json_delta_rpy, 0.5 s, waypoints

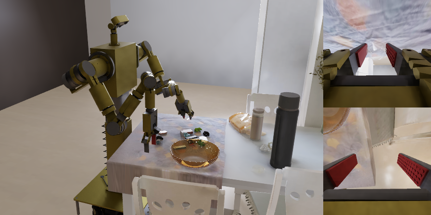R 409 -438 137, 0 -1 -100, -1 -100 1, 83. L 411 268 42, 3 63 -77, -100 5 0, 42. Camera 939 -1744 871, -32 88 -34, 94 34 0

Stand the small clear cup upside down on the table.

{"right": {"position": {"x": -0.2, "y": 0.0, "z": -0.2}}, "left": {"position": {"x": -1.4, "y": 1.7, "z": -8.9}, "rotation": {"roll": -0.1, "pitch": 0.0, "yaw": 0.1}, "grip": 0.49}}
